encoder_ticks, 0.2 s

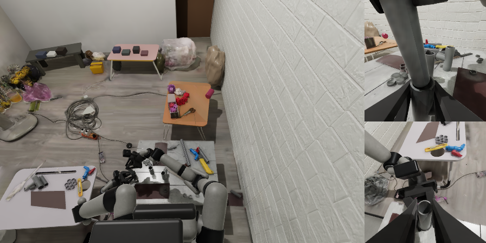R joints -23 -6 -51 -91 -3 41 -59, 358 289 170, -28 80 -53, 96 23 -16, 21. L joints -12 62 -58 -66 78 -65 -75, 348 270 74, 43 -90 1, -90 -43 0, 30. Camera -119 -55 1183, 63 0 -77, -2 -100 -1
1787,1982,1465,1015,2016,2512,1377,21,1914,2757,1390,1298,2940,1312,1197,30

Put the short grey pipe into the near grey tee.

1833,2024,1469,991,2013,2432,1393,11,1913,2759,1386,1297,2936,1316,1200,19
